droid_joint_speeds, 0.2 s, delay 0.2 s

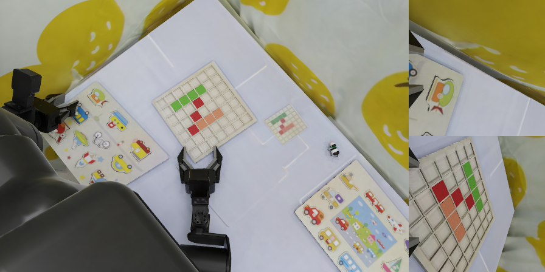R joints 23 -13 42 -103 11 9 6, 223 112 16, 55 72 -42, 79 -61 -1, 77. L joints 90 11 25 -131 44 4 7, 20 432 61, 55 26 -79, 43 -90 0, 36. Camera 166 20 831, 11 14 -98, 78 -62 0

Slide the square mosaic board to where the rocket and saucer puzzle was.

[-0.75, 0.06, 0.33, 0.42, -0.52, 0.16, -0.15, 0.42, 0.05, 0.00, -0.13, 0.35, 0.16, -0.52, -0.05, 0.87]
